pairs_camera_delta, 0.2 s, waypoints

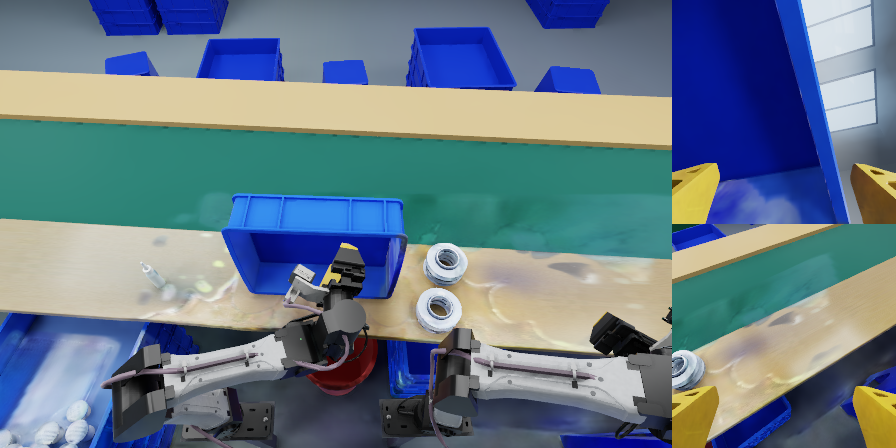R 494 183 596, 48 -30 83, 82 48 -30, 82. L 5 74 767, 1 -79 62, 28 -59 -76, 81. Camera 974, -1 -57 -82

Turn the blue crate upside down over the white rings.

R: grip=-1 | L: position x=-26 y=-14 z=-17 rotation rx=+2.8 ry=+3.8 rz=-10.3 grip=+1
